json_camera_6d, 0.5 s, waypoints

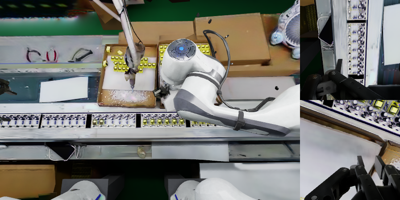R 77 -21 734, 0 30 95, -94 33 -10, 25. L -483 25 582, 0 30 95, 0 -95 30, 88. Camera 762, -1 -29 -96
{"right": {"position": [0.077, -0.021, 0.734], "rotation": [0.342, 0.896, -0.284, -0.940, 0.328, -0.098], "gripper": 0.025}, "left": {"position": [-0.483, 0.025, 0.582], "rotation": [-1.000, 0.005, 0.003, -0.004, -0.955, 0.297], "gripper": 0.088}}

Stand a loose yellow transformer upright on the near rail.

{"right": {"position": [0.186, -0.093, 0.758], "rotation": [0.841, 0.517, -0.157, -0.540, 0.804, -0.248], "gripper": 0.025}, "left": {"position": [-0.483, 0.025, 0.582], "rotation": [-1.000, 0.004, 0.003, -0.003, -0.955, 0.297], "gripper": 0.088}}
